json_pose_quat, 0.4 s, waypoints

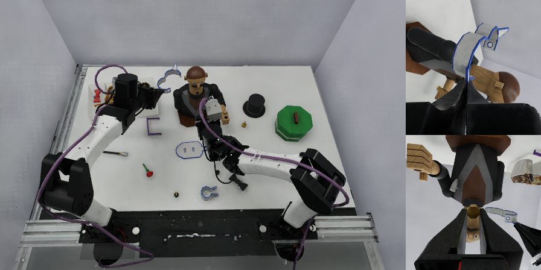R 352 -19 168, 96 20 -21, -22 97 -8, 17. L 445 142 217, 84 -27 -47, 45 -16 88, 3. Camera -170 17 962, 50 -3 -87, -2 -100 3
{"right": {"position": [0.352, -0.019, 0.168], "rotation": [0.626, -0.111, 0.771, 0.039], "gripper": 0.017}, "left": {"position": [0.445, 0.142, 0.217], "rotation": [0.412, 0.697, 0.501, 0.306], "gripper": 0.003}}

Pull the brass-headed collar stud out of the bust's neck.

{"right": {"position": [0.357, -0.016, 0.193], "rotation": [0.650, -0.075, 0.753, 0.067], "gripper": 0.000}, "left": {"rotation": [0.411, 0.698, 0.501, 0.305], "gripper": 0.000}}
